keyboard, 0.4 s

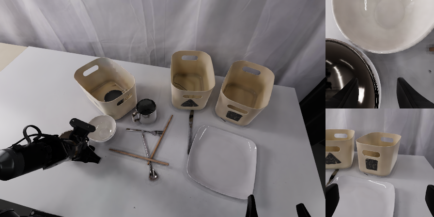R 258 449 45, 17 12 98, 99 -3 -17, 100. L -278 585 237, -9 91 40, 91 23 -34, 42. Camera 641, 0 82 58, 100 0 0

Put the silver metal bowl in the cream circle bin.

L> x42
